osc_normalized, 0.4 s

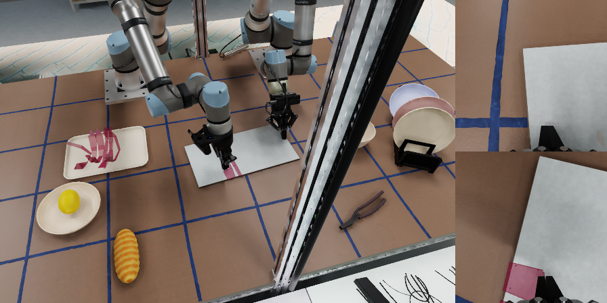R 626 -72 36, 13 5 -99, -93 -34 -14, 2. L 529 189 24, 57 0 -82, 0 -100 1, 0. Camera 1324 -241 918, -65 16 -75, 25 97 0

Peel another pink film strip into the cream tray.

[-0.107, -0.009, 0.342, 0.000, 0.000, 0.000, 1.00, -0.001, 0.005, -0.003, 0.000, 0.000, 0.000, 1.00]
